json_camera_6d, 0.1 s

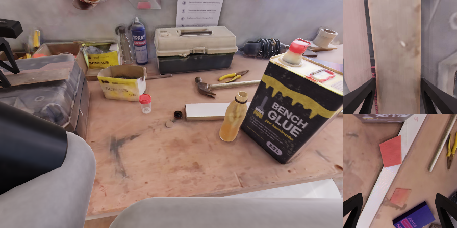R 449 -207 370, -20 62 76, -48 -74 47, 89. L -406 -96 423, 23 62 75, 22 72 -66, 56. Base. Camera 439, 0 -70 -71
{"right": {"position": [0.449, -0.207, 0.370], "rotation": [-0.853, 0.274, -0.444, -0.483, -0.736, 0.474], "gripper": 0.089}, "left": {"position": [-0.406, -0.096, 0.423], "rotation": [0.948, -0.316, -0.032, 0.216, 0.716, -0.663], "gripper": 0.056}, "base": [0.000, 0.000, 0.000]}

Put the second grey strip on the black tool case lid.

{"right": {"position": [0.449, -0.207, 0.370], "rotation": [-0.853, 0.275, -0.443, -0.483, -0.736, 0.474], "gripper": 0.089}, "left": {"position": [-0.405, -0.092, 0.426], "rotation": [0.942, -0.336, -0.021, 0.237, 0.705, -0.668], "gripper": 0.016}, "base": [0.000, 0.000, 0.000]}
